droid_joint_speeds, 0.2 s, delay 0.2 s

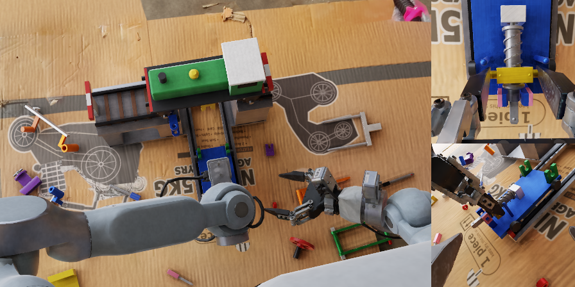R joints -83 59 13 76 25 6 -48, 276 -102 94, 40 82 -42, 72 -56 -41, 101. L joints 19 -67 76 -92 -116 -3 -63, 297 8 54, 24 -3 -97, -4 -100 2, 46. Camera 110 65 1206, 26 -6 -96, -22 -98 0

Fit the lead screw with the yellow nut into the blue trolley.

[0.00, 0.00, 0.00, 0.00, 0.00, 0.00, 0.00, 0.00, 0.04, -0.01, 0.08, 0.01, 0.18, -0.13, -0.01, 1.00]
